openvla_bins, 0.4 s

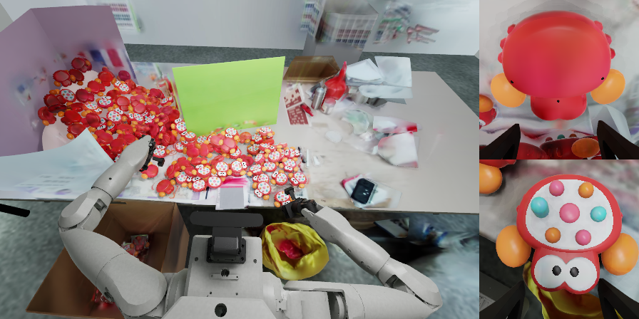R 252 252 1192, -26 18 95, 90 -32 31, 65. L -539 33 1270, -41 55 73, -9 77 -64, 65. Camera 1097, 2 -63 -78

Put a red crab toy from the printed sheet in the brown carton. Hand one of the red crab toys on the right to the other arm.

127 132 130 128 128 128 186 129 130 130 128 128 128 186
